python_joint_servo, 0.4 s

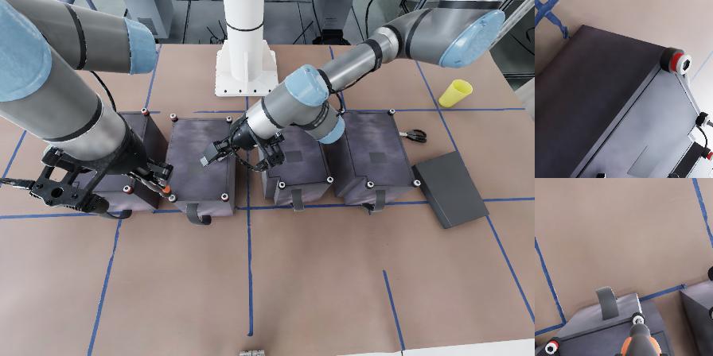R joints 56 -39 89 -112 128 61, 616 -190 280, -4 2 -100, -32 -95 -1, 34. L joints -36 -142 -69 -150 -120 -127, 518 -94 188, 9 -70 -70, 59 -53 61, 56. Camera 807 9 705, -40 7 -91, 6 100 5
right.servo_j([0.981, -0.687, 1.550, -1.948, 2.235, 1.071])
right.gripper.move(0.034)
left.servo_j([-0.630, -2.471, -1.213, -2.626, -2.087, -2.219])
left.gripper.move(0.056)

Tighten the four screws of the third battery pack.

right.servo_j([0.983, -0.715, 1.570, -1.900, 2.241, 1.792])
right.gripper.move(0.010)
left.servo_j([-0.628, -2.468, -1.213, -2.619, -2.088, -2.219])
